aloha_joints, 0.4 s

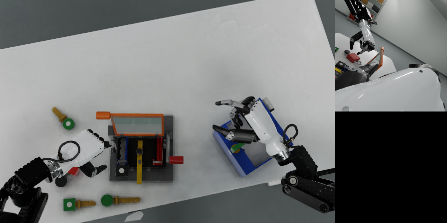R joints 11 -48 34 98 -69 -44 31, 381 -158 285, 34 94 -4, 77 -26 58, 52, tips -18 110 203, -17 183 218, -32 110 174, -53 115 167, -72 125 156. L joints -34 35 -36 -71 113 -6 -35, 365 133 134, -37 -55 -75, 68 -71 18, 39, tips 30 110 190, 32 184 200, 39 126 148, 60 131 142, 81 134 135. Camera 170 16 1276, 25 -6 -97, -24 -97 0
[-0.588, 0.611, -0.626, -1.236, 1.976, -0.101, -0.605, 0.47, 0.030, 0.110, 0.190, 0.032, 0.184, 0.200, 0.039, 0.126, 0.148, 0.060, 0.131, 0.142, 0.081, 0.134, 0.135, 0.191, -0.833, 0.602, 1.719, -1.210, -0.773, 0.549, 0.58, -0.018, 0.110, 0.203, -0.017, 0.183, 0.218, -0.032, 0.110, 0.174, -0.053, 0.115, 0.167, -0.072, 0.125, 0.156]

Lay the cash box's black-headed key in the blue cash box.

[-0.813, 0.595, -0.389, -1.250, 2.283, 0.065, -0.688, 0.54, 0.030, 0.110, 0.190, 0.032, 0.184, 0.200, 0.039, 0.126, 0.148, 0.060, 0.131, 0.142, 0.081, 0.134, 0.135, 0.122, -0.797, 0.706, 1.720, -1.280, -0.715, 0.522, 0.65, -0.018, 0.110, 0.203, -0.017, 0.182, 0.218, -0.032, 0.110, 0.174, -0.053, 0.115, 0.167, -0.072, 0.125, 0.156]
